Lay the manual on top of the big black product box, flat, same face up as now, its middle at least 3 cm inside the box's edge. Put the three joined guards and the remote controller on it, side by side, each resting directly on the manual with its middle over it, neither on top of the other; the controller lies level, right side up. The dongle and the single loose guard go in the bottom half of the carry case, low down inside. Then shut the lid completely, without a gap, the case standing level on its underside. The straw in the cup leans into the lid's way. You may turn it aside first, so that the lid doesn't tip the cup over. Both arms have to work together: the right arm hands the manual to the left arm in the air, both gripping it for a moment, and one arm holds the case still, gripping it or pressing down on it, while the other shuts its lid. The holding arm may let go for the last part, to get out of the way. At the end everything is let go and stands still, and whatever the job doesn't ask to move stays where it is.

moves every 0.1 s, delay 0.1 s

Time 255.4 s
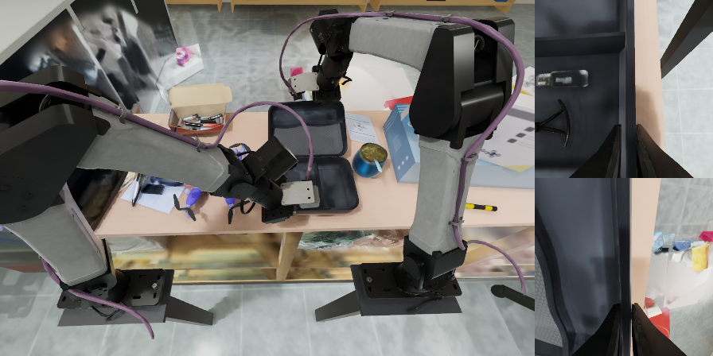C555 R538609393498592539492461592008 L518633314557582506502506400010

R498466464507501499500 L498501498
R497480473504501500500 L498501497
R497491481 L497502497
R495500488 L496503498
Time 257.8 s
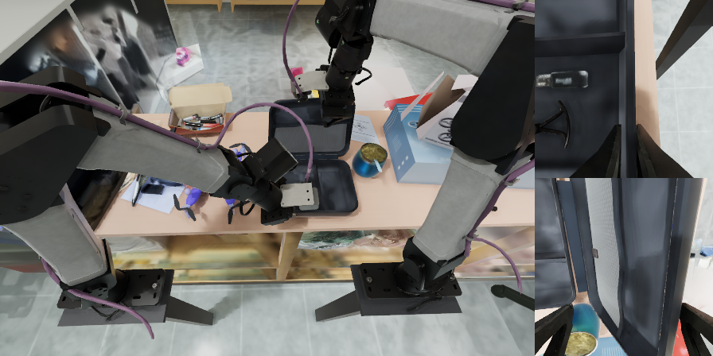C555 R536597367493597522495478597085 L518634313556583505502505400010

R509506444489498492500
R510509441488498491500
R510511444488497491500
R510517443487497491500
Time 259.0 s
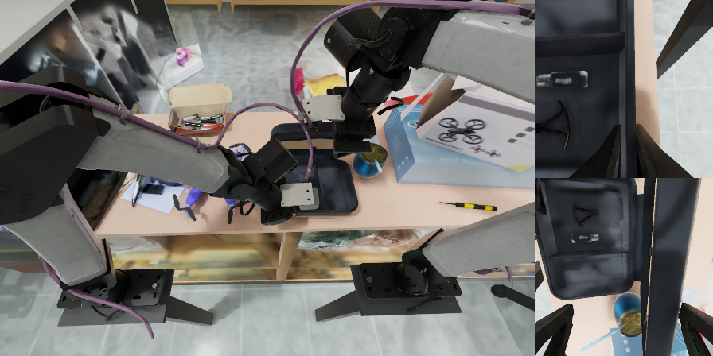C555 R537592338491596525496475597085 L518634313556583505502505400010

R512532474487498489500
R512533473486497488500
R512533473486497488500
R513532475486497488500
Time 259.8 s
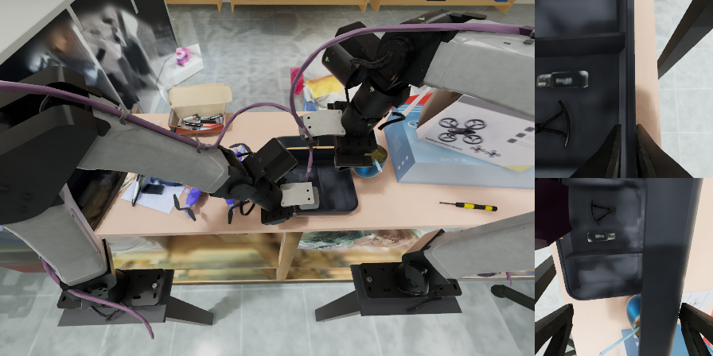C555 R537596333492597521496478598085 L518633313556583506503505400010

R511520487490497490500
R510518488491498491500
R508511492494498493500
R505504495497498496500
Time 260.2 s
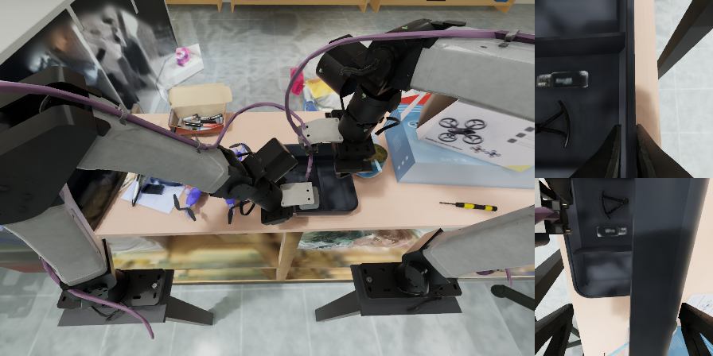C555 R539599331497599515495485599085 L518633313556583506503505400010

R503501499
R502500500
R502499501
hold
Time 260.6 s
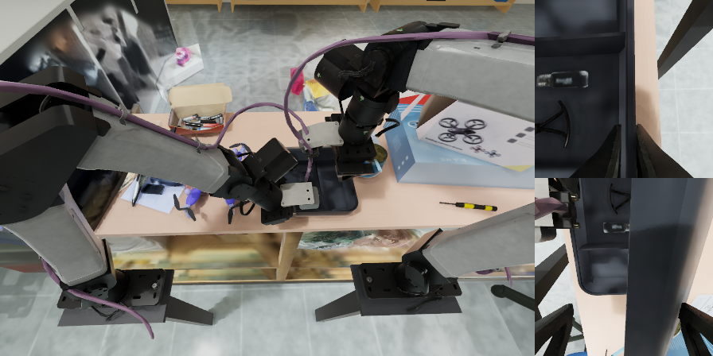C555 R539601329499599512493488599085 L518633313556583506503505400010

hold
L500500499500501500524
L500500499500501500524
L500500499500500500519
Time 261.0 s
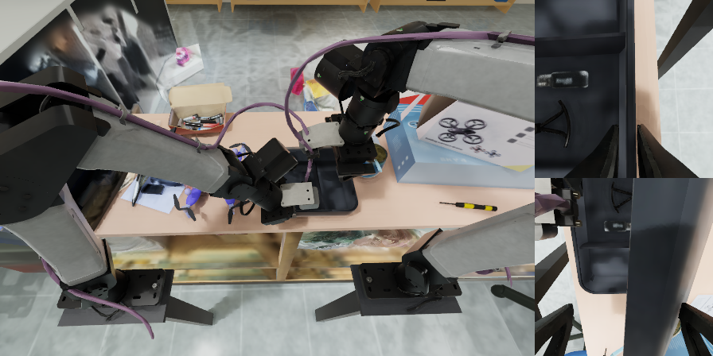C555 R540601329500599512492488599085 L518633313556583506503505400022

R499499502
R499499502
hold
L499492499
L497485499
L492472498
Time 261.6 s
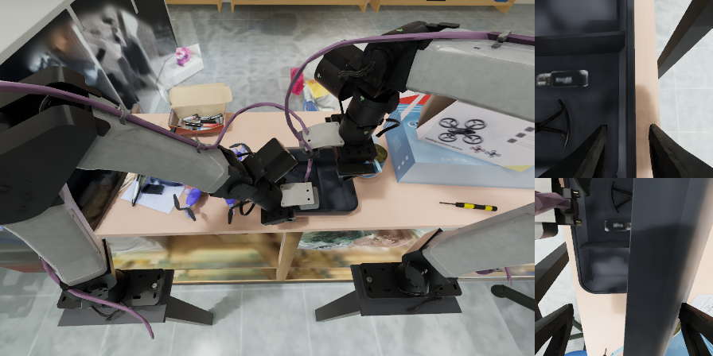C555 R540601329500599512492488599085 L517633313555583505503505400032

L489462498
L480461495
L471466492
L464474487
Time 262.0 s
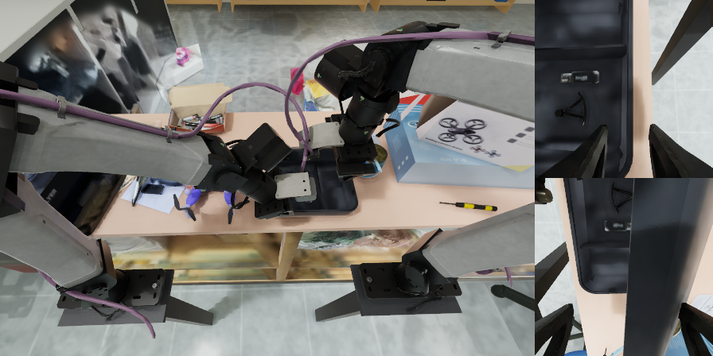C555 R540601329500599512492488599085 L514622313558581508504506400032

L468489486497502503500
L468491485496503504500
L467488486496503504500
L462481486496503503500
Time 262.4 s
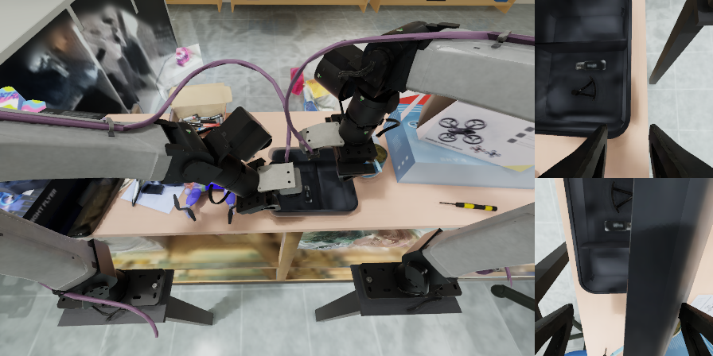C555 R540601329500599512492488599085 L505613311558581509505508400032

L471484487497503502500
R500502497 L472484489496503502500
R500504495 L472484490495503503500
R501506492 L469476494496503503500
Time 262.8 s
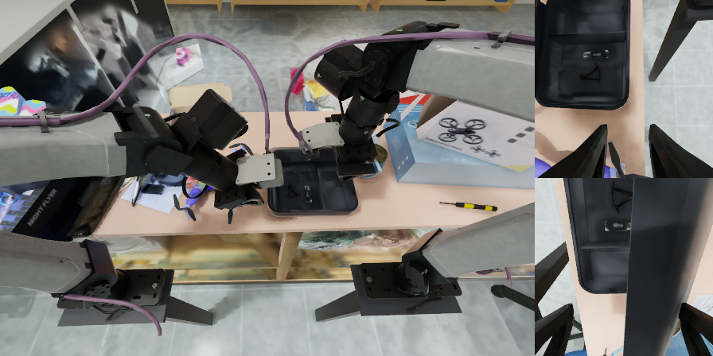C555 R540601329500599512492488599085 L496606310557581509505507400032

R501506492 L479476494497503501500
R501508488 L481472494498504500500
R500509486 L478473494497504501500
R501512483 L473468496497504501500
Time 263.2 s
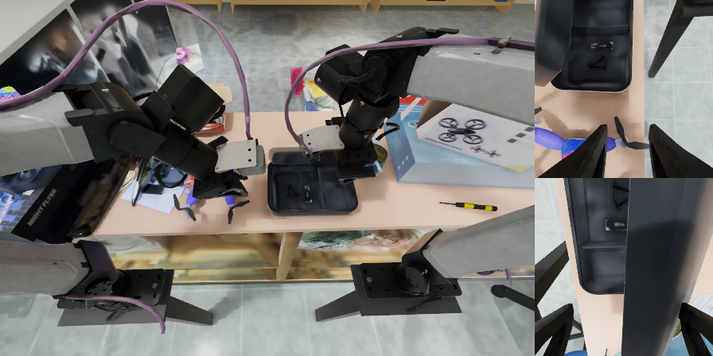C555 R540602328500599513492488599085 L489597311557582509506507400032

R500509486 L480474495497504500500
R500511486 L480474492496505500500
R500514485 L478475491495505501500
R500517482 L474468494496504501500
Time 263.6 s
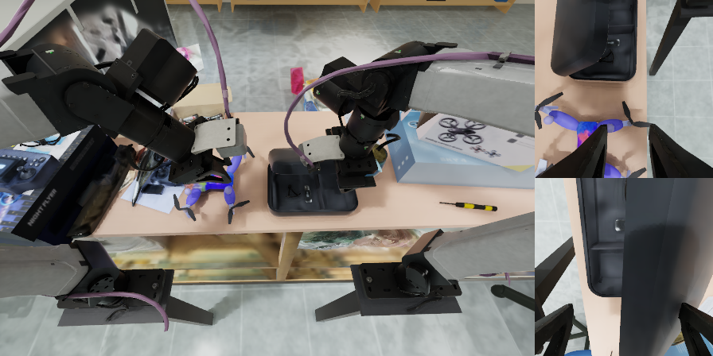C555 R541605324501599512491488599085 L482588313556582510506508400032

R500513486 L481475493497505500500
R499513489 L480475490496505500500
R499515489 L478475489495505500500
R499518488 L477470492496504500500
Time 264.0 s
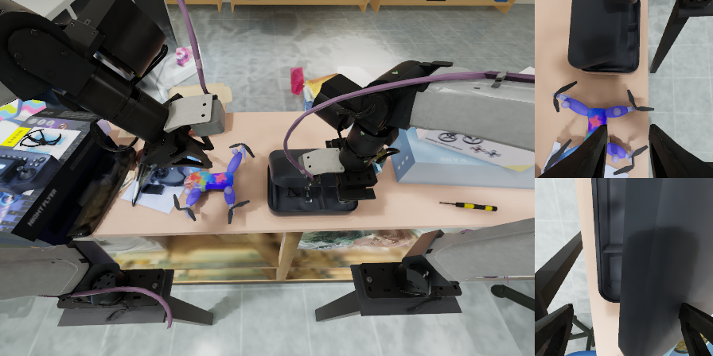C555 R541609320501599511491489599085 L474578314556582510507508401032

R499515490 L482476492496505500500
R498516491 L491491489494506500500
R498518491 L498502489493506500500
R498517492 L501505490494505500500
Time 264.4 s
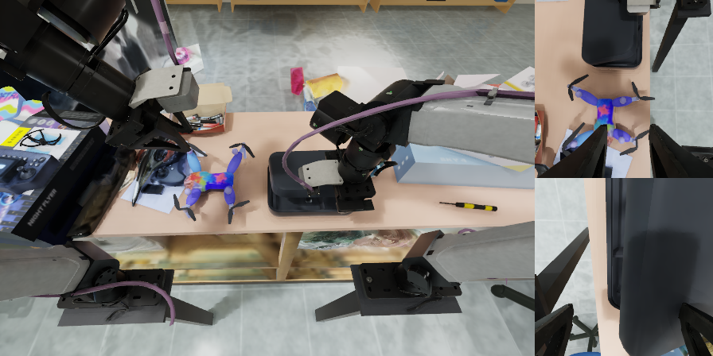C555 R541614316502599511491489599085 L468570314556582511506509401032

R498515494 L503502493495503499500
R497512496502501502500 L503501494496503499500
R497512496502501502500 L504501495496502498500
R497511497 L503501497497502498500
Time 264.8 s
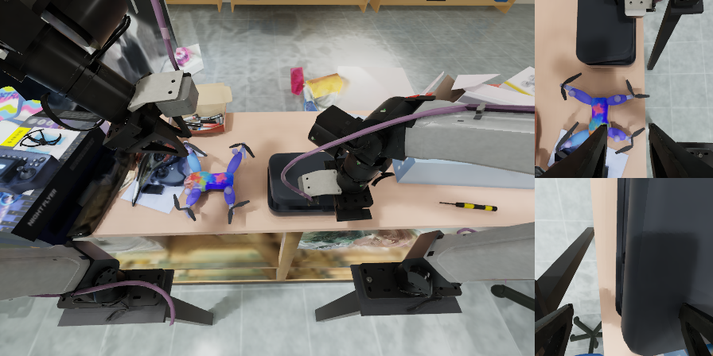C555 R542619314502599511492490599085 L468571313556583508504507400032

R497510498 L503500498
R498510498
R498510498
R498509498
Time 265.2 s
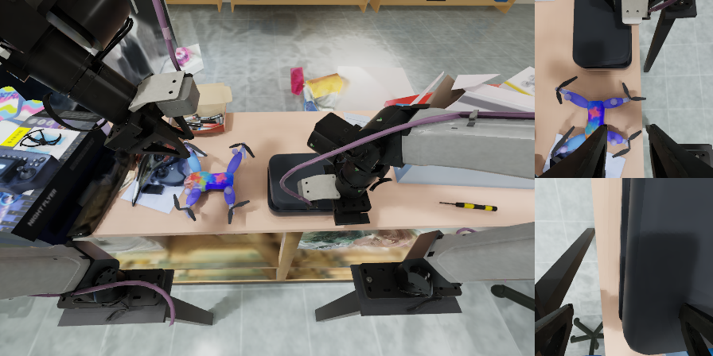C555 R542621313502599511492489599085 L469570312557582505503505400032

R497506499
R498506499
R499506498
R499505498
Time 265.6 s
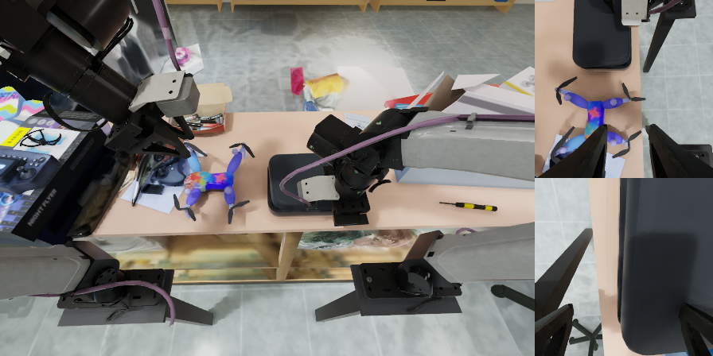C555 R541622314502599512492488599085 L469570312557582505502504400032

R499505497
R499505497
R499505497
R499505497
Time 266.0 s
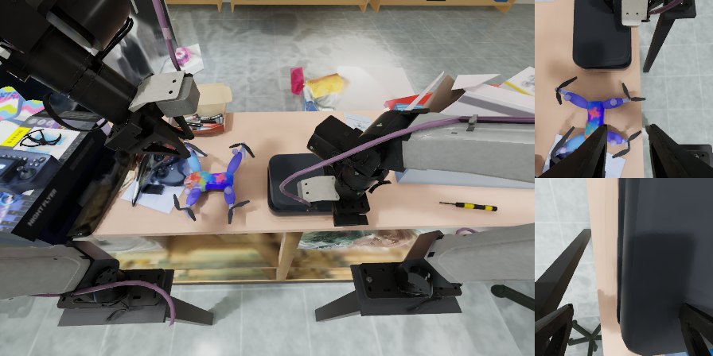C555 R541622314501599514493486599085 L469570312557582505502504400032

R499504497
R500504497
R500504497
R500504497
R500504497
R500504497
R499504497
R500504497
R500493497
R500482497
R502465497
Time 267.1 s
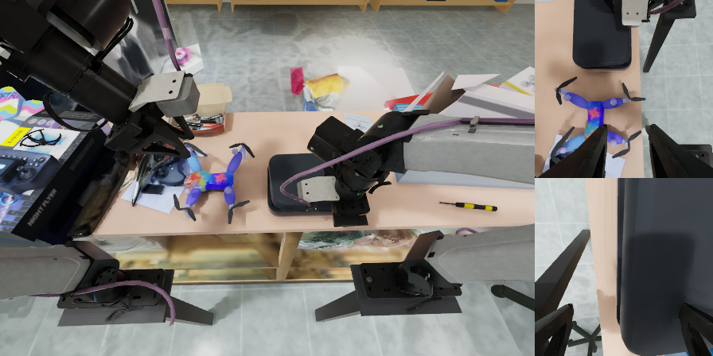C555 R541622314501599514493486599085 L469570312557582505502504400032

R502450499
R510439501
R521436498
R531437495
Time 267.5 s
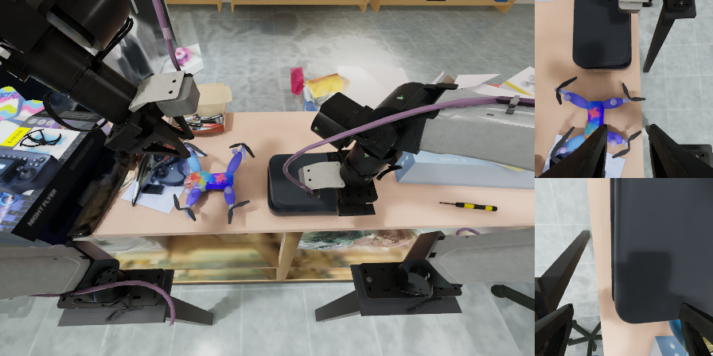C555 R541609315499599515494485599085 L469570312557582505502504400032

R535438493497497498500
R526457491496496497500
R517477489496496497500
R509492488496496498500
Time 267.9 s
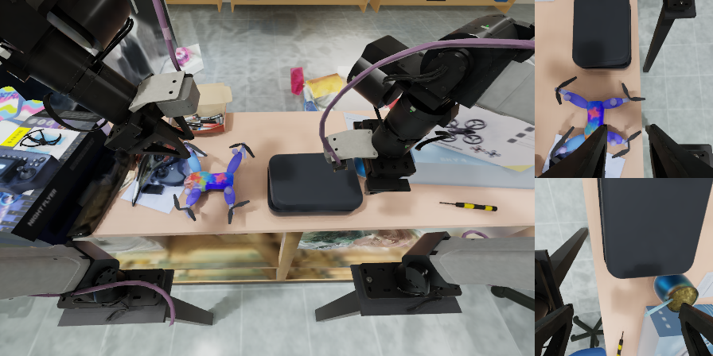C555 R549593316500599516496484599085 L469571312557582505502504400032

R505495492497496499500
R503494495499497500500
R502494496
R501494498
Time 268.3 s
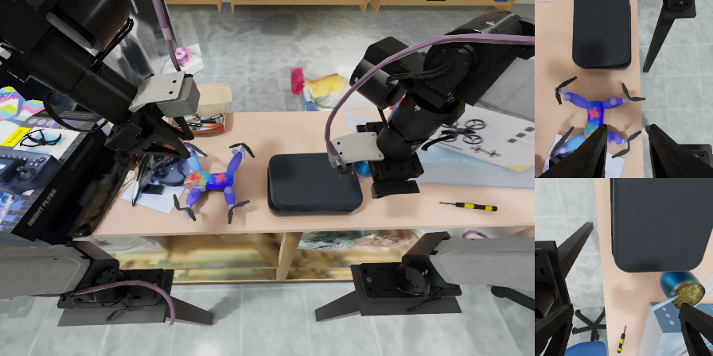C555 R551592314502599512493488599085 L469571312557582505502504400032

R500494500
R499495501
R499497501
hold
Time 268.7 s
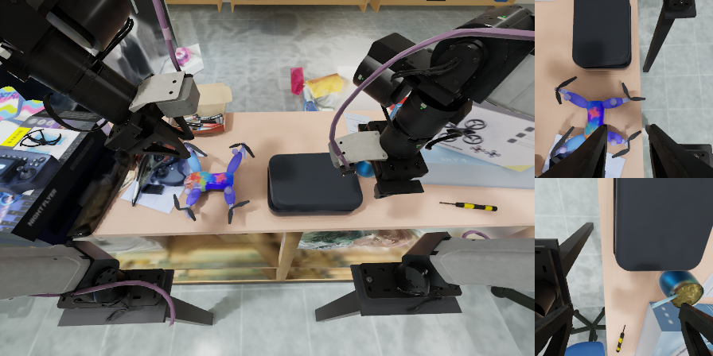C555 R551591314501599513492487599085 L469571312557582505503504400032

hold
hold
hold
hold
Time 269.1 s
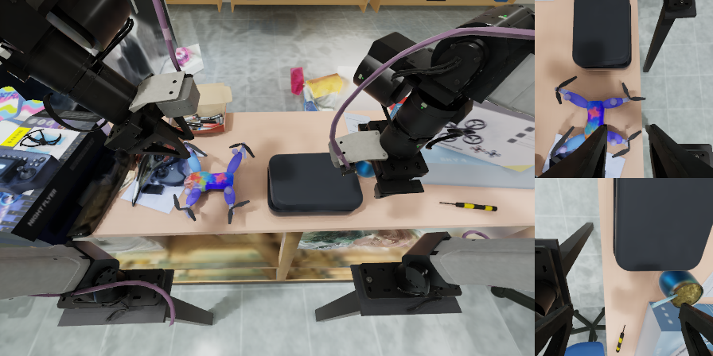C555 R551591314501599513492487599085 L469571312557582505503504400032

hold
hold
hold
hold
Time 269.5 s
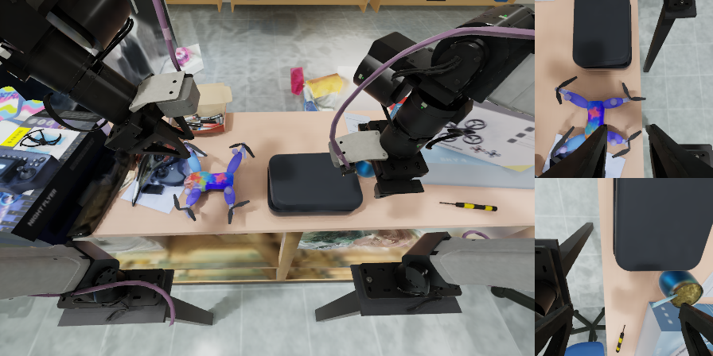C555 R551591314501599513492487599085 L469571312557582505503504400032

hold
hold
hold
hold
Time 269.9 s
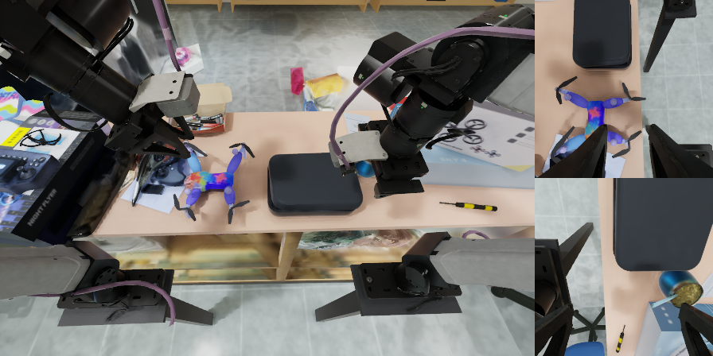C555 R551591314501599513492487599085 L469571312557582505503504400032

done
